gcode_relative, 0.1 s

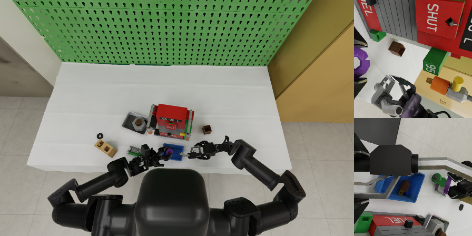R 352 -135 146, 1 72 -70, 97 17 19, 56. L 330 38 187, 49 -82 -30, -75 -58 34, 43. Camera 70 -6 1249, 42 0 -91, 5 -100 2

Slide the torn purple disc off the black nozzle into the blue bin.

T1 G91 G1 X0.1 Y-0.6 Z0.5 A0.0 B0.0 C0.0 S14.7
T2 G91 G1 X4.4 Y-3.1 Z-9.7 A3.2 B1.7 C1.9 S0.0
